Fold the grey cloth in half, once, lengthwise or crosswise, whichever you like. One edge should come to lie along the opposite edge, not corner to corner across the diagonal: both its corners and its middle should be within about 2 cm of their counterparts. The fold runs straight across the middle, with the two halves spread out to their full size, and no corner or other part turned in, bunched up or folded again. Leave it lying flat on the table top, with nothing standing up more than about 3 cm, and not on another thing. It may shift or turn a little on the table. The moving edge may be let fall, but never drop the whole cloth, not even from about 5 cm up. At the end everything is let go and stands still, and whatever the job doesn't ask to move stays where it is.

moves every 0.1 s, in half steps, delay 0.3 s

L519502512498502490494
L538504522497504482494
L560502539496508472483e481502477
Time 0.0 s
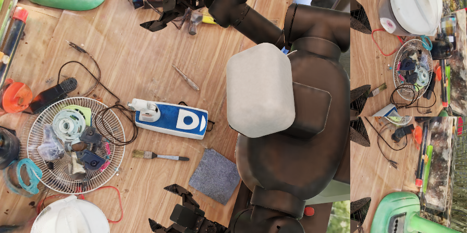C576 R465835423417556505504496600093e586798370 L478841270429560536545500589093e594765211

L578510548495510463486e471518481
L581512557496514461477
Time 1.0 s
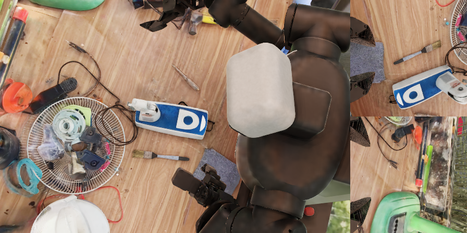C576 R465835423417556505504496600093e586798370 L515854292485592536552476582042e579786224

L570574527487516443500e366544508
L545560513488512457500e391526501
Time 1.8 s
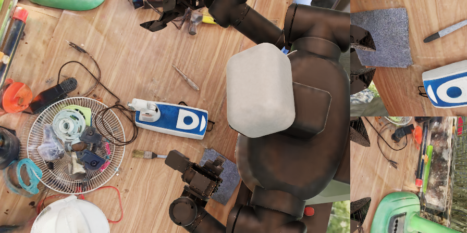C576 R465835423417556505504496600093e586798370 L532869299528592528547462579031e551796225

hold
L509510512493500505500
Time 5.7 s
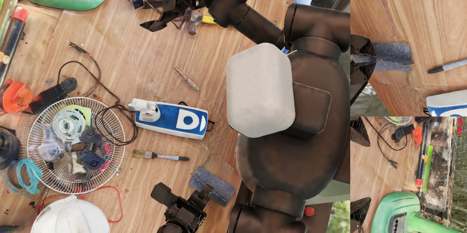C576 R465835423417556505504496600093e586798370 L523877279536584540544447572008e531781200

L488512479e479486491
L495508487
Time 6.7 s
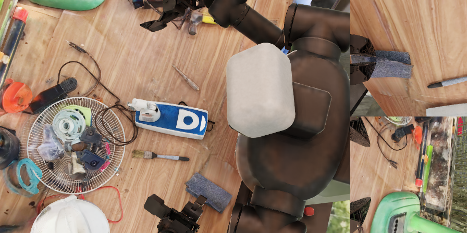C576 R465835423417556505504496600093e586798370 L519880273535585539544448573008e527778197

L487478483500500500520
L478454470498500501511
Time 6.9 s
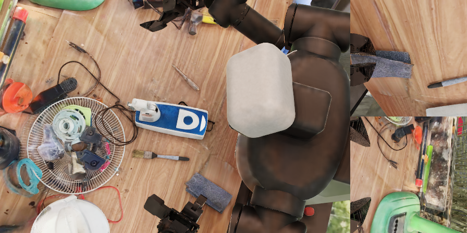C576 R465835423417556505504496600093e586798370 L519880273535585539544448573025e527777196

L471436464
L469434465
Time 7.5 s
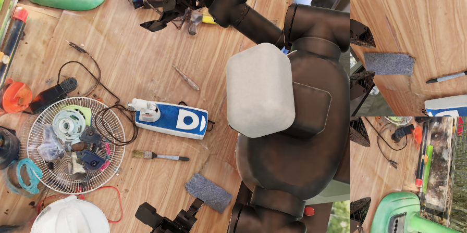C576 R465835423417556505504496600093e586798370 L513864266535585540543447573043e523767189

hold
hold
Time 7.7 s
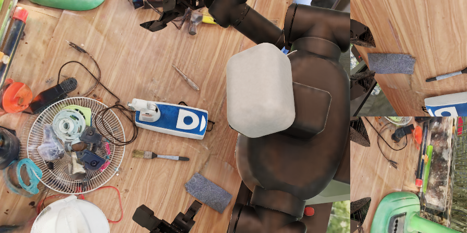C576 R465835423417556505504496600093e586798370 L512863264535585539544448573043e522765188

hold
hold
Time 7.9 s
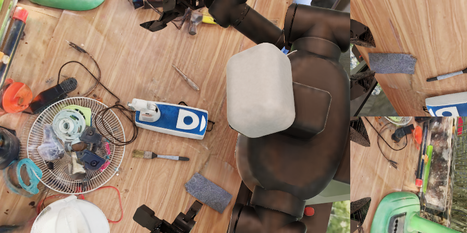C576 R465835423417556505504496600093e586798370 L513863264535585539544448573043e522765188

hold
hold
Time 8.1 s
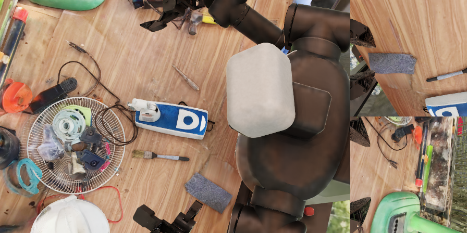C576 R465835423417556505504496600093e586798370 L513863264535585539544448573043e522765188

hold
hold
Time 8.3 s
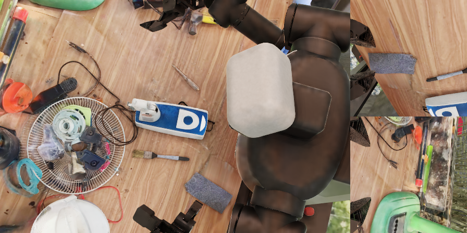C576 R465835423417556505504496600093e586798370 L513863264535585539544448573043e522765188

hold
hold
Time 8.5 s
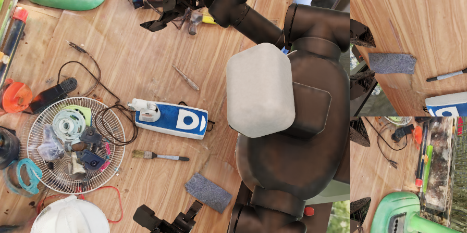C576 R465835423417556505504496600093e586798370 L513863264535585539544448573043e522765188

hold
hold
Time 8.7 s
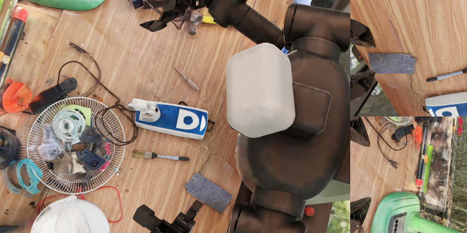C576 R465835423417556505504496600093e586798370 L513863264535585539544448573043e522765188

hold
hold
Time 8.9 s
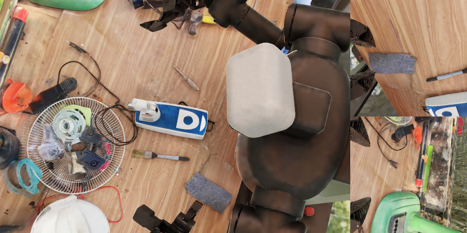C576 R465835423417556505504496600093e586798370 L513863264535585539544448573043e522765188

done
